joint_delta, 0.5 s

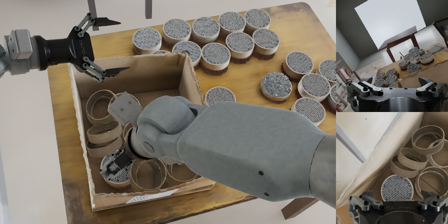R joints -104 -81 69 98 142 -31 -1, 489 69 123, 21 32 -92, 76 -65 -5, 101. L joints 126 50 -81 -68 -84 -24 40, 687 59 288, 38 -89 -26, -86 -24 -46, 100. Camera 169 3 870, 51 -5 -86, -1 -100 6

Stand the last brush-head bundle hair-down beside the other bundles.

R457493505503489534539501 L500500500500500500500501
